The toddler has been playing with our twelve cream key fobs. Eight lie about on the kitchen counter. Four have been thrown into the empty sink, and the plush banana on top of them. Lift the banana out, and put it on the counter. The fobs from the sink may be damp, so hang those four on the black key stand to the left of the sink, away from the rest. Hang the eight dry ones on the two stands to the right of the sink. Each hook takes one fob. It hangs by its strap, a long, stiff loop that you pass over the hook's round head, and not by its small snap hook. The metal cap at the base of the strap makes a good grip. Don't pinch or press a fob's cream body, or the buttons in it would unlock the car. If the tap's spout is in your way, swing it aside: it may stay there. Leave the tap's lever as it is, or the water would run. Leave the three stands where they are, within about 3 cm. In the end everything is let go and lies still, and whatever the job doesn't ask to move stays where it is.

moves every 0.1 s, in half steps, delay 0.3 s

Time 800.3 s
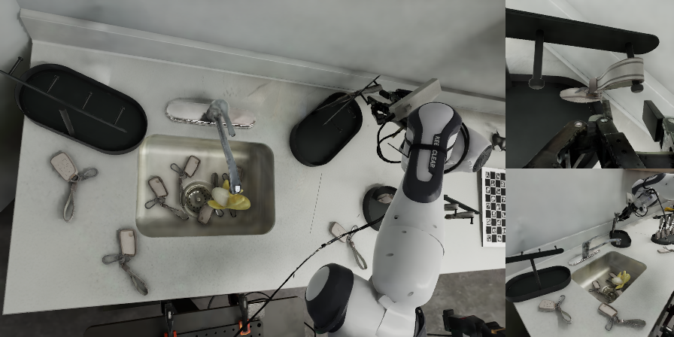C567 R666682343484572567576465555036e599624208

R488468372495478489500
R447464356492470486500
R393472342490460481495
R350484333488452479495
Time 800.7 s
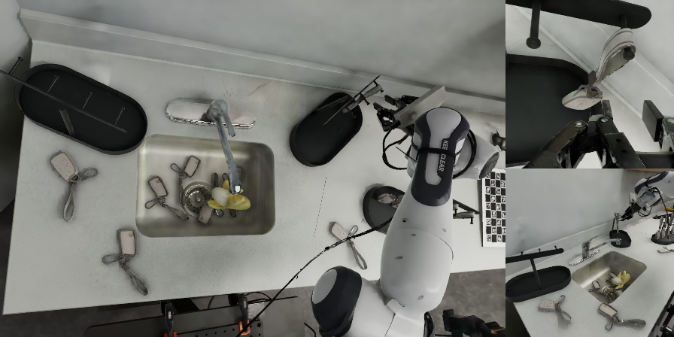C567 R672681337486574566574463557036e600618206

R314508321485444476495
R293540302478440474500
R283564292476434473500
R282568288478428471500
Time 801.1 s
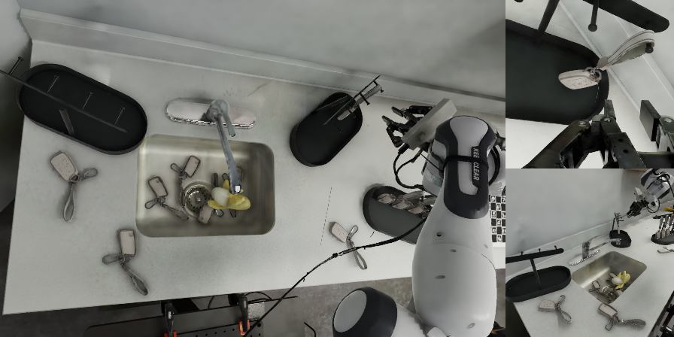C567 R667671325485576563557454568031e594597200

R287548300484420469500
R293522314489416466500
R295508325494410467500
R297504332496408467500
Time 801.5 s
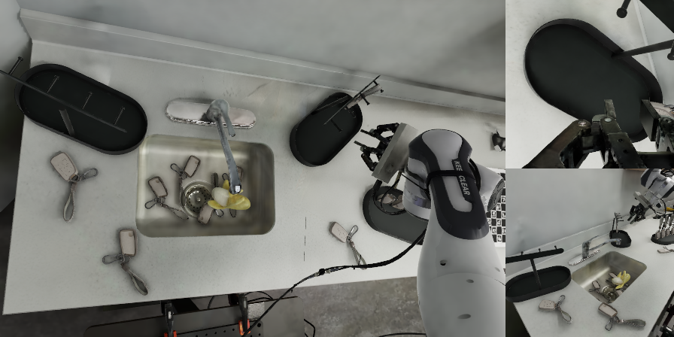C567 R642677305480585549525456586031e582577191

R299508335499404470500
R302510335501402472500
R305514338503398472500
R308516341505398473500
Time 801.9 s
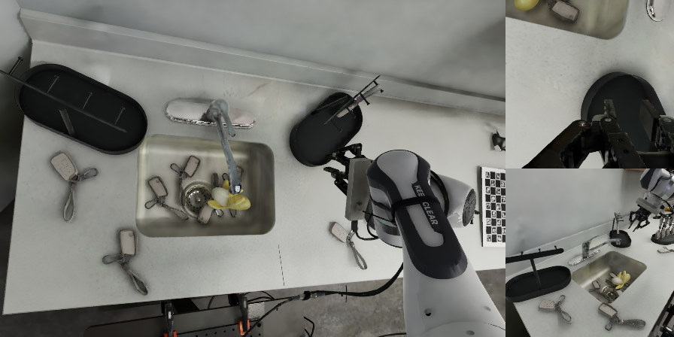C567 R617680287477590536480459589031e571565178

R310516344506396475500
R312518345508396476500
R316518350510398479500
R319520352510400479500
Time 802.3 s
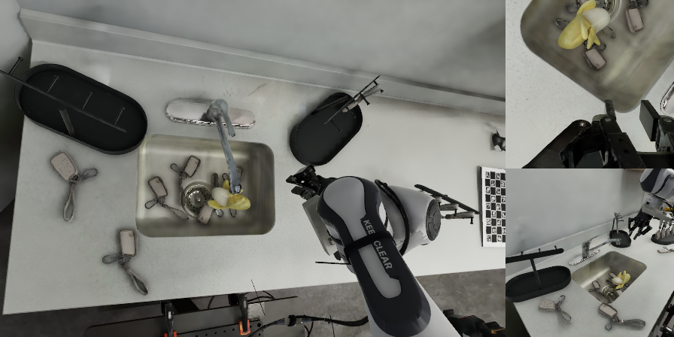C567 R591682271475594524435465568031e563558165

R322522355512402480500
R326524357512402480500
R330528361512406483500
R336532364512410483500
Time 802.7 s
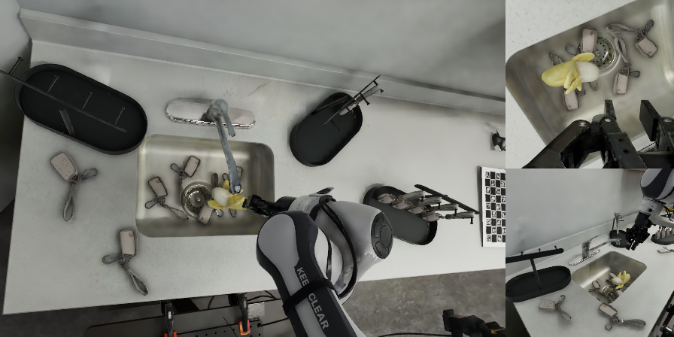C567 R563684257475596515408471528031e556554153

R341536370512414483500e473500420
R345542374512418486500e476502437
R354552377510426487500
R362560383510434490500
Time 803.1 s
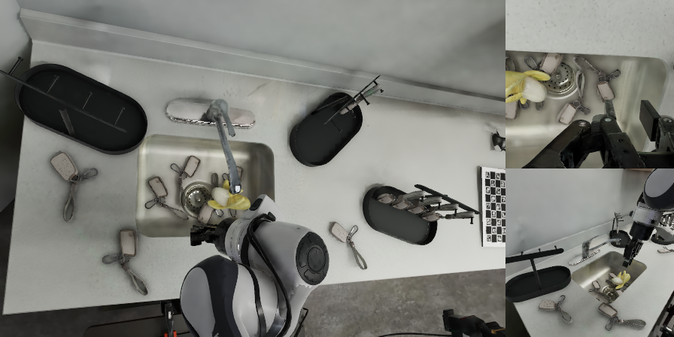C567 R535686244477597509404479483031e552553144

R396576395507446490500
R427590410504456493500
R470592432502468493500
R499588450499478496500
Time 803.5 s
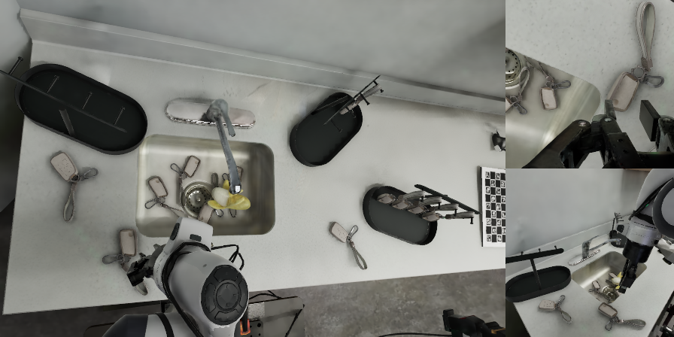C567 R508691231480598508415486450031e548553141

R519566465497486497500
R525546471497490497500
R525528474499492499500
R522518476499492499500
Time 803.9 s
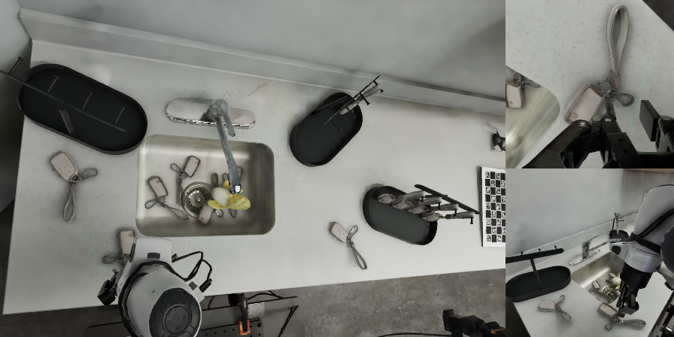C567 R498700224481598507422489438031e544554148

R522514476499494499500
R522514474500494497500
R520512475500494497500
R519510479500494497500
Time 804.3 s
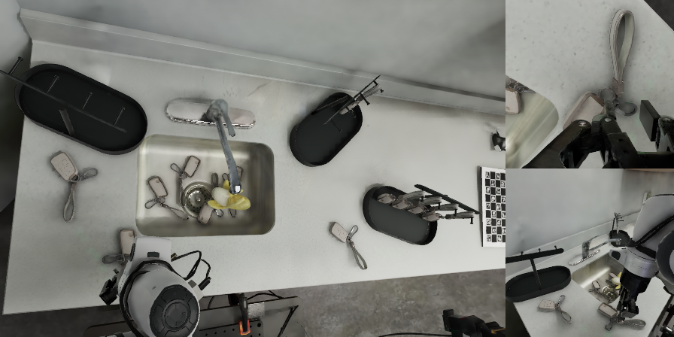C567 R498703224481598506423489438031e543555152

R513504485
R506500492
R503496497
R500494500
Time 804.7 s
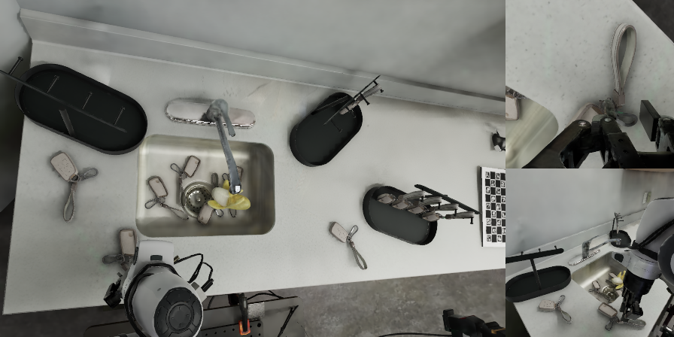C567 R500705222482598505424489436031e543555152

R499494501
R500494500
R500494500
hold
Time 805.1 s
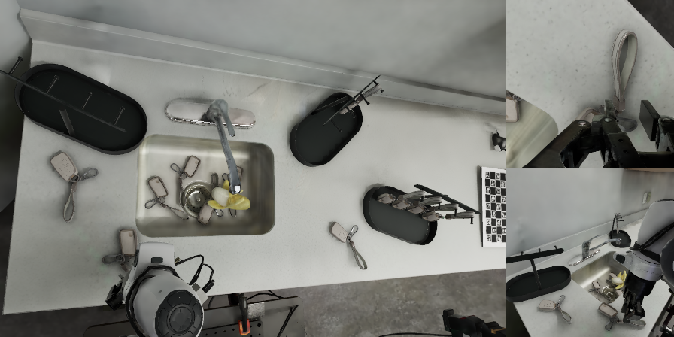C567 R501706221482598505424490436031e543555152

hold
hold
hold
hold
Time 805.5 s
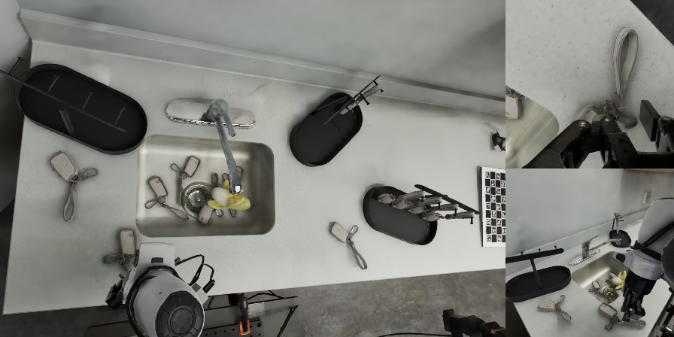C567 R501705221482598506424490435031e544554151

hold
R499512499
R497522500
R497536500
R496548504
R496552507
R494552508
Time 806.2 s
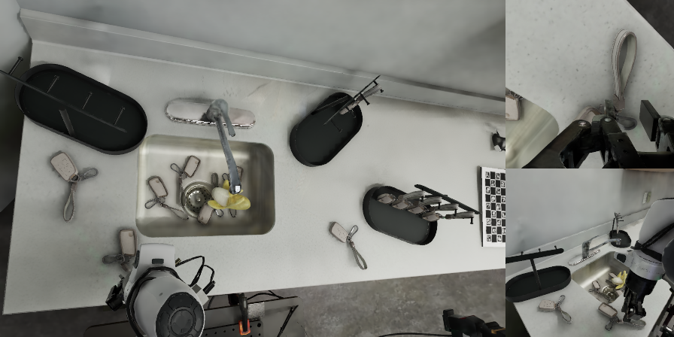C567 R501705221482598506424490436031e543555151

R491542511
R488532514
R488522517
R488516517
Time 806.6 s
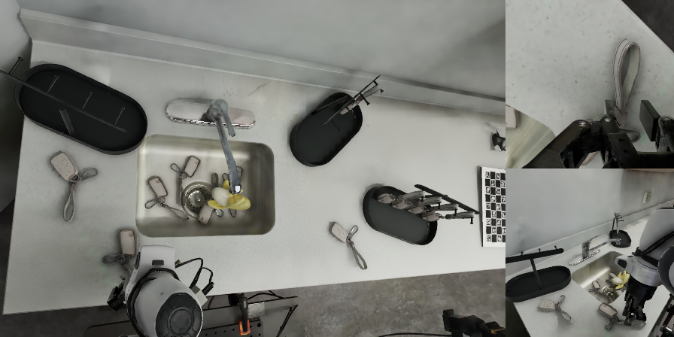C567 R502710219482598505424490436031e542556156

R488514517
R488514517
R490514515
R491512514
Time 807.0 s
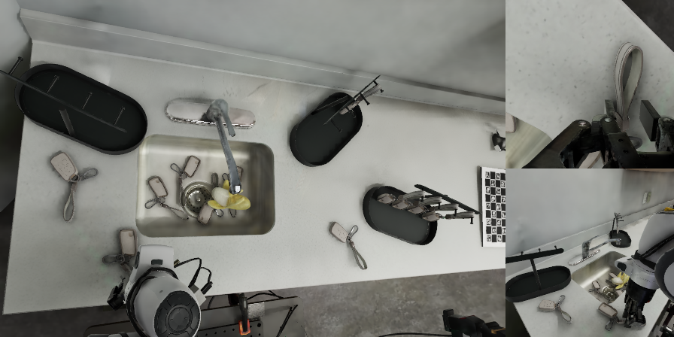C567 R502712219482598505424490436031e541556159

R494510508
R497506506
hold
hold
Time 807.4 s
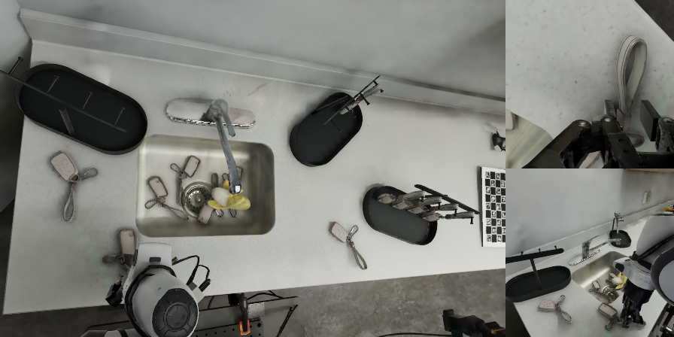C567 R501713221482598506424490436031e540557161

R504496501
R504496501
R503496500
R503496500
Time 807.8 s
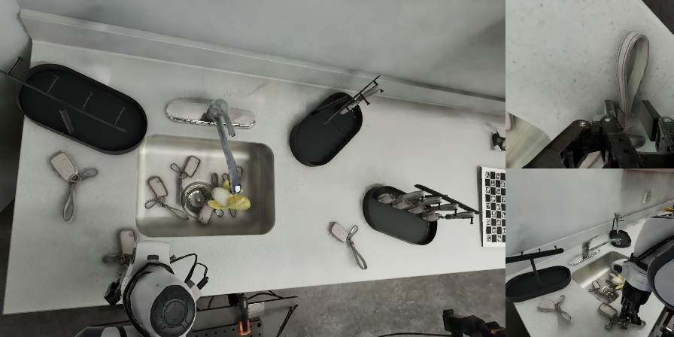C567 R500714221482598505424490436031e540558163

R503496500
R503496500
R503496500
R501496499
R501496499
R501496499500500500469
R501498499500500500469
R501498496500500500472
R501500496500500500482
R503502494500500500488
R503504492499500499488
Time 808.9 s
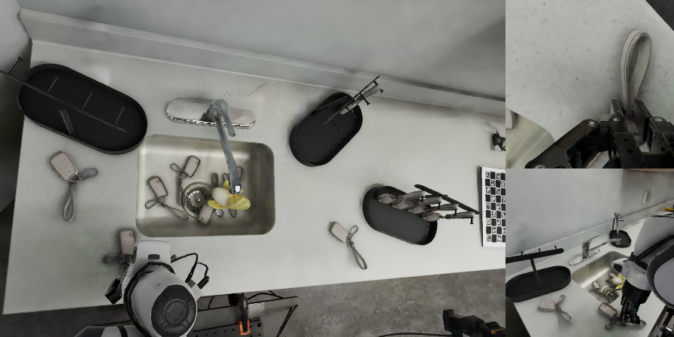C567 R500713222482598506424490436015e540557163

R502488493499500499489
R500470494
R501426496499508501490
R503386494500516503490
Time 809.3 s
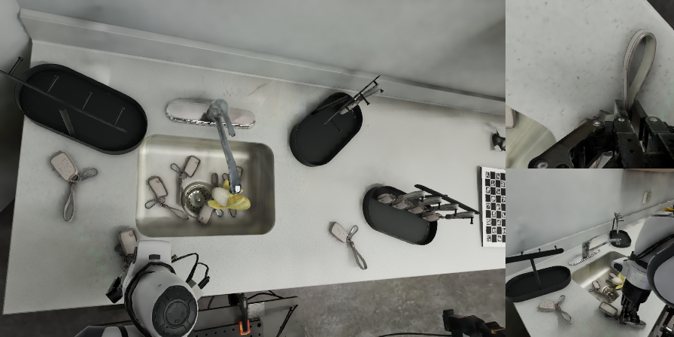C567 R500713222482598506424490436011e540557162

R521348505501530504491
R545324512504540504491
R591338531506550506491
R629364548506558506491
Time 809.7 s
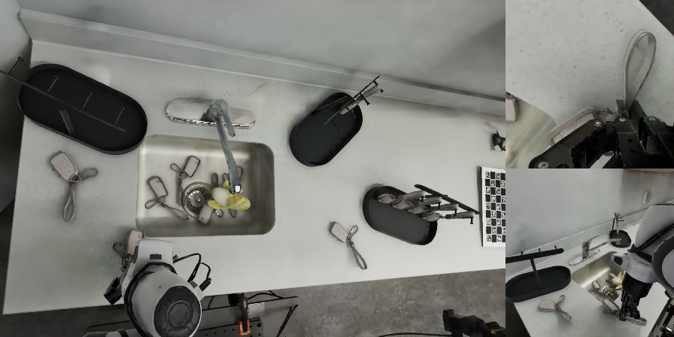C567 R499705223480598506422488439009e543555153

R657406559504566510491
R669438568500570511491
R668464574498572516491
R664478578497574520491
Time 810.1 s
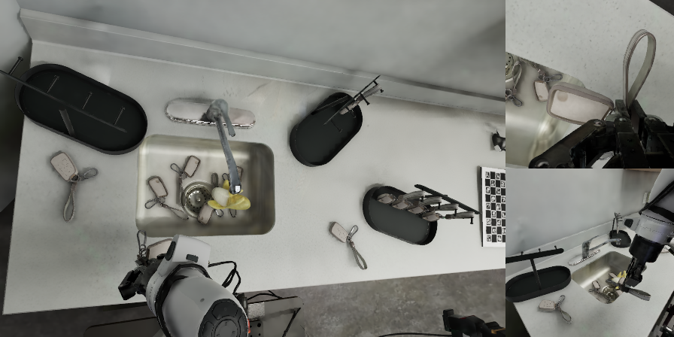C567 R510682230476596515410485458009e549554128

R660484585495578524491
R655486595495580530491
R655490606497582534491
R659498613497584537491
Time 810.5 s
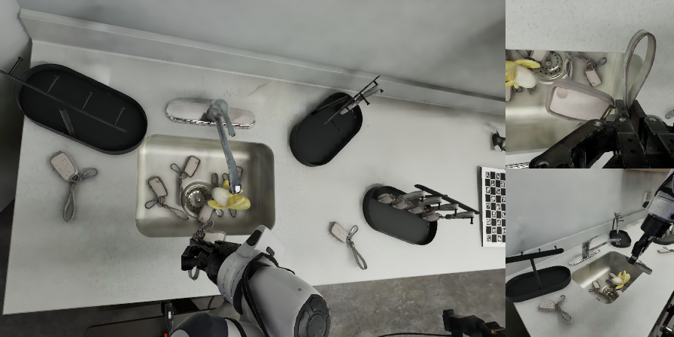C567 R536675240475594525403477492009e551555123

R663504618494586539491
R668508619492584541491
R669512620489582544491
R668512619489580546491
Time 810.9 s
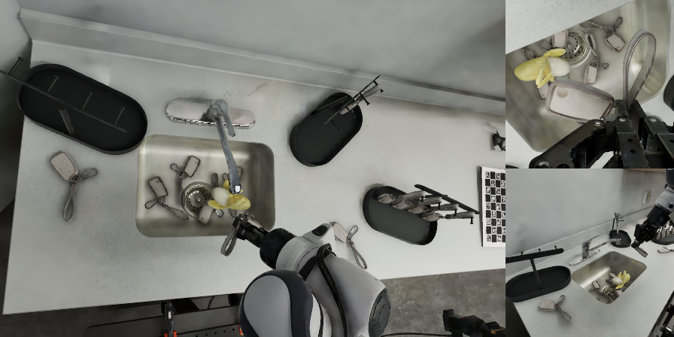C567 R558672251471588537414459529009e553554131

R666512620489578552491
R668512619489576555491
R669514620489572558491
R672514620489568558491
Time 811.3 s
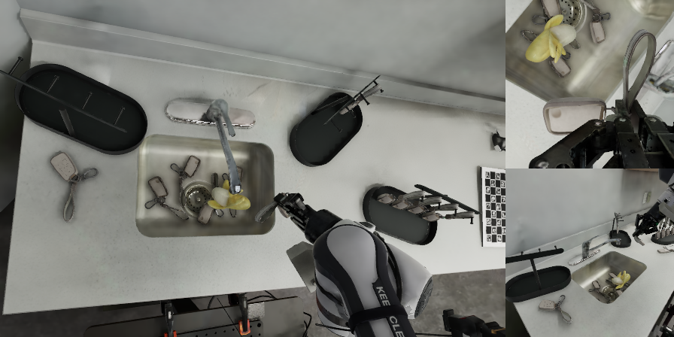C567 R583671265470582549443444560009e559554146

R672516620489564558491
R672518620489562558491
R672522620489556558491
R672524620489552558491
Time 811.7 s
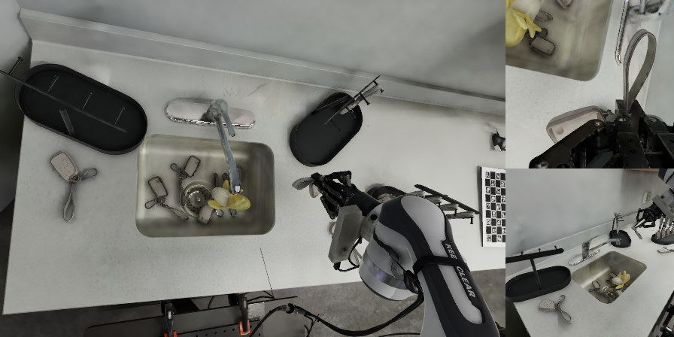C567 R607669278468574559486435575009e566557163

R673526622489548558491
R675528623489544555491
R665534625488538551491
R656538624489532546491
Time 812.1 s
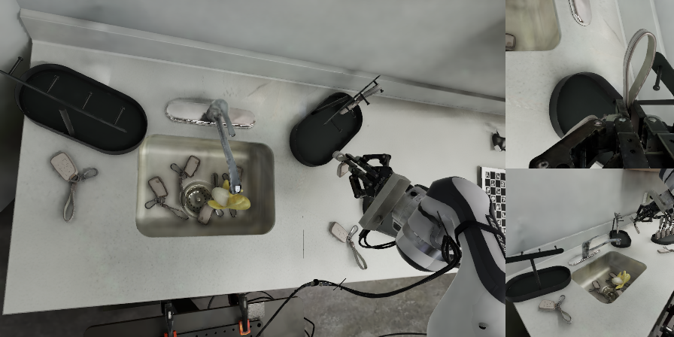C567 R630668292467566567525438574009e576566178

R618546617491524539491
R583552609492518532491
R541554591492512524491
R514548578495508518491
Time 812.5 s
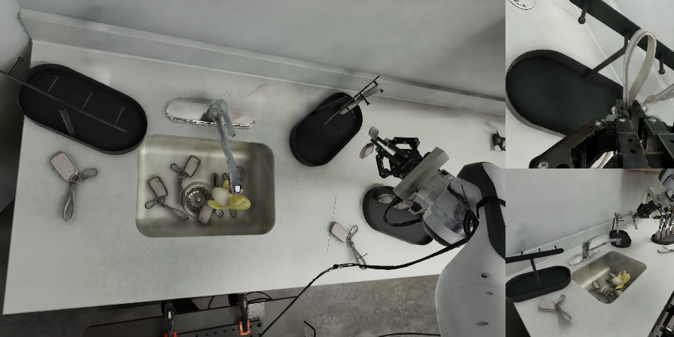C567 R653669307466561572552449568009e589581191

R500536561496504513491
R499528548496504510491
R502522534497504508491
R504520527496504507491
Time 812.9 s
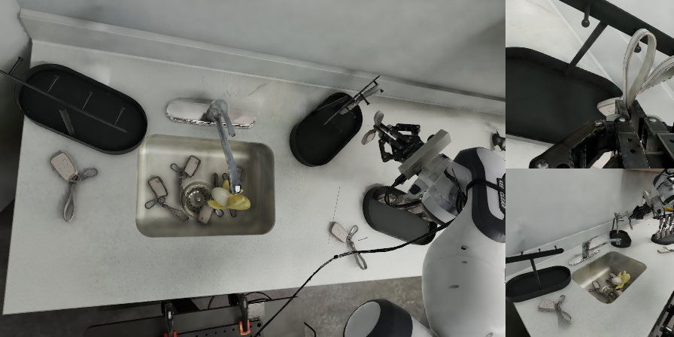C567 R659674318465559573560454566009e596594198

R505520520496504507491
R507520519496506507491
R507520516496506507491
R507520513496506507491
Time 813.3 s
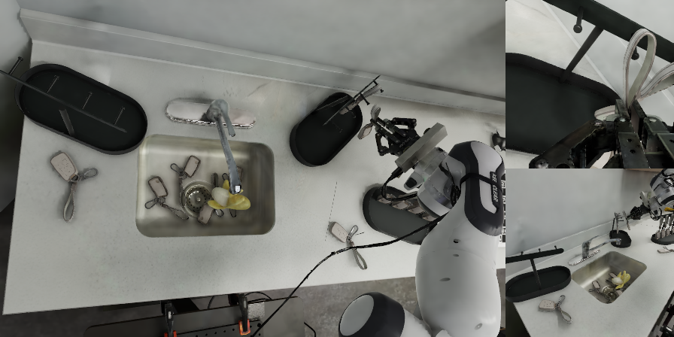C567 R658675322464558573560455566009e596597200

R507522513494504506491
R508522511494504506491
R508520511494504506491
R507514507
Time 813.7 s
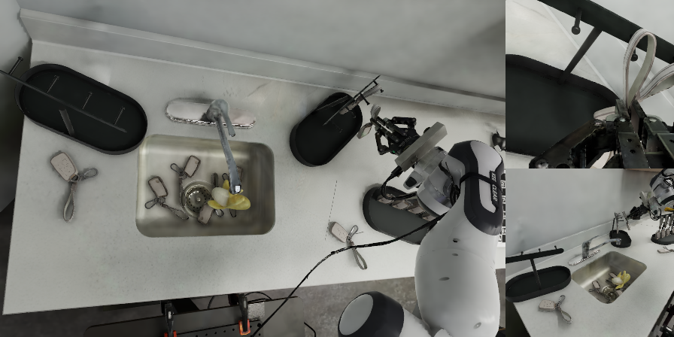C567 R657675322464557573561455565009e596597200

R506508503
R504500499
R504496496
R503496494
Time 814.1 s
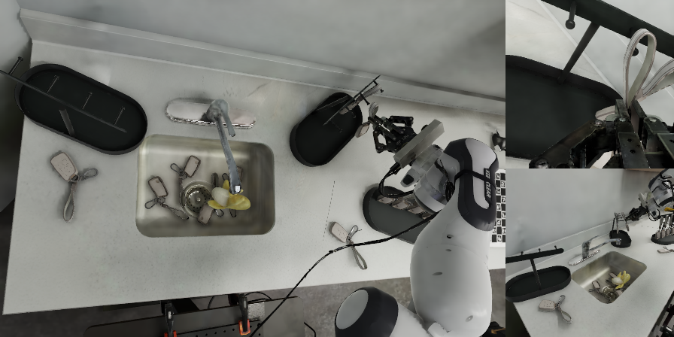C567 R658678324463558573563458565009e597600201

R500498494
R497502494
R494502494
R494500497
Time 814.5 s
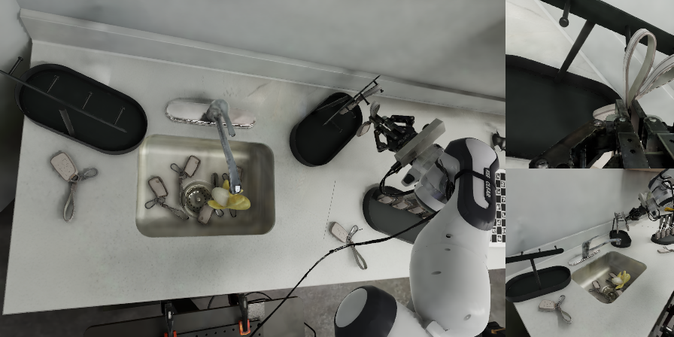C567 R659678324464558573564458565009e598601201

R494500497
R494498497
R494498497
R497498497
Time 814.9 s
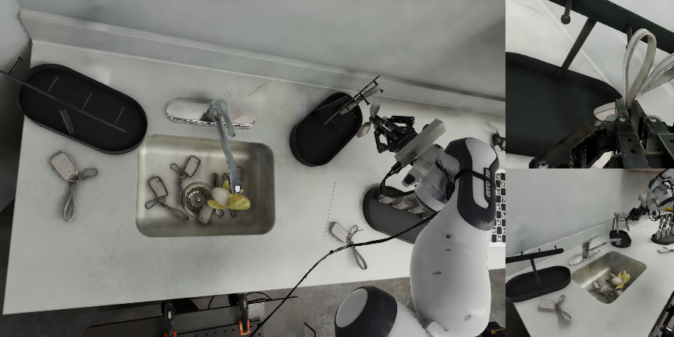C567 R659678324464559573563458565009e598601201

R497498497
R497498497
R496502501
R493506504
R491508508
R491510511
R494510508
R498510507
R500510506
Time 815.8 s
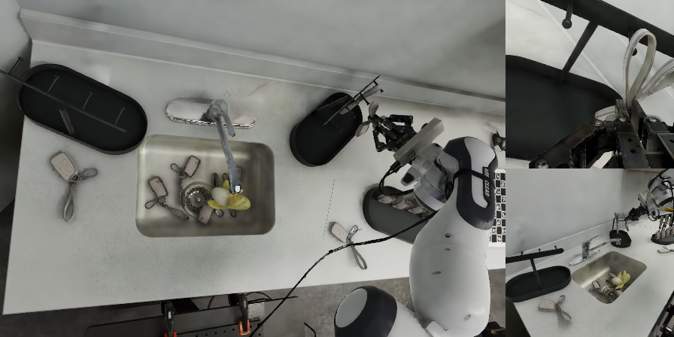C567 R658678325463558573563458565009e598601201

R503510506
R503510506
R503510506
R503510506
R503508506
R504504507
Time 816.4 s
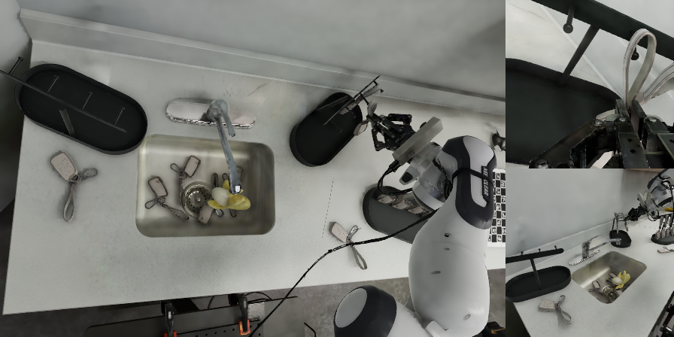C567 R657678325463558572563459566009e597601201

R504502507
R503502511
R500504514
R495506515
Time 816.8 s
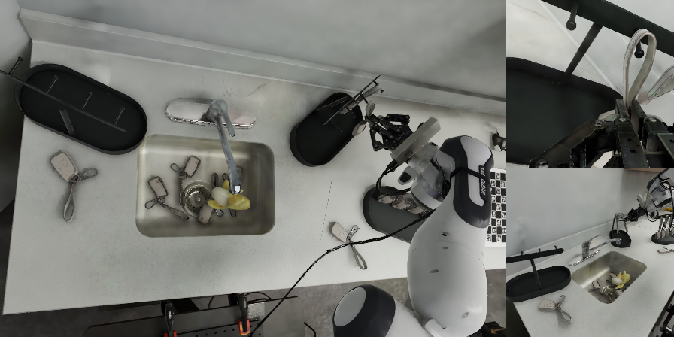C567 R656679325462558572563459566009e597602202

R494506514
R497504511
R501502507
R504500504
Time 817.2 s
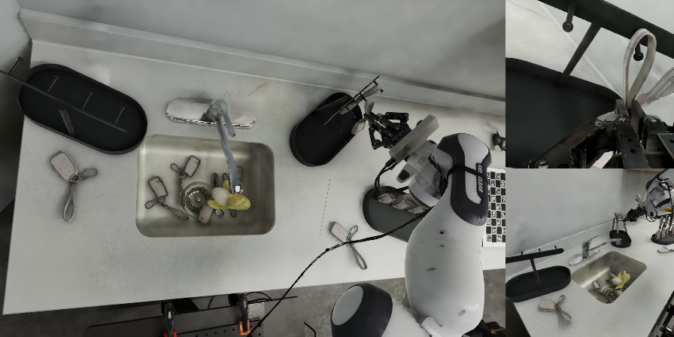C567 R656680327463559572563459566009e597602202

R504500501
R504500501
R504498501
hold
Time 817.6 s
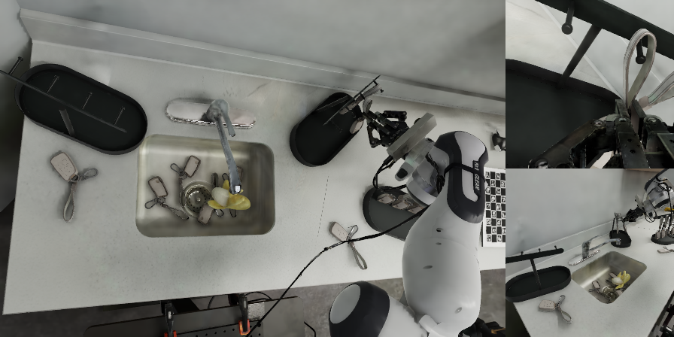C567 R655680328463559572563459566009e597603203

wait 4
R500502503
R496502507
R491504511
R488506514
R486506517
R486506520
R488504517501500499521
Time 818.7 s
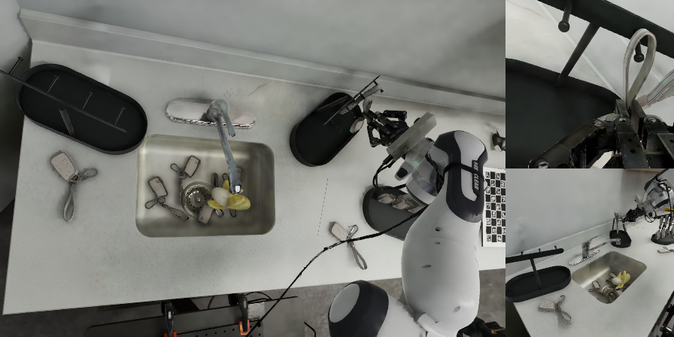C567 R655681329463559572563459566009e597604203

R491502511501500499522
R494500508501500499521
R494500506501500501512
R494500506
